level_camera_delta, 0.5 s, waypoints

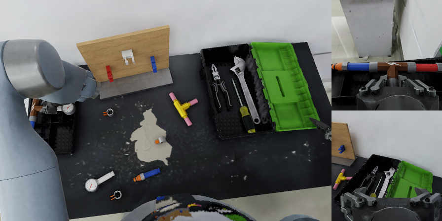R 443 661 242, -40 58 71, 88 1 48, 103. L -469 892 331, -70 71 0, 0 0 100, 25. Camera 940, 0 94 34, 100 0 0

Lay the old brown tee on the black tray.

L498502501501500500475
